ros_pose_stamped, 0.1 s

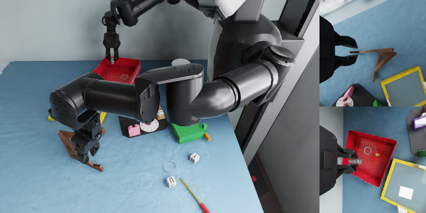R 581 -336 124, 15 -15 -98, 98 15 13, 14. L 573 286 75, 19 -11 -98, -49 -87 0, 24. Camera 315 703 724, -1 -73 -68, -100 1 0
right_pose: {position: {x: 0.5810, y: -0.3360, z: 0.1240}, orientation: {x: 0.652, y: 0.750, z: -0.006, w: 0.108}}
right_gripper: {position: 0.0141}
left_pose: {position: {x: 0.5731, y: 0.2856, z: 0.0751}, orientation: {x: 0.962, y: -0.251, z: 0.107, w: 0.027}}
left_gripper: {position: 0.0243}

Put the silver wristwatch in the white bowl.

right_pose: {position: {x: 0.5488, y: -0.3100, z: 0.1353}, orientation: {x: 0.669, y: 0.737, z: -0.007, w: 0.090}}
right_gripper: {position: 0.0000}
left_pose: {position: {x: 0.5734, y: 0.2857, z: 0.0750}, orientation: {x: 0.962, y: -0.251, z: 0.107, w: 0.027}}
left_gripper: {position: 0.0245}
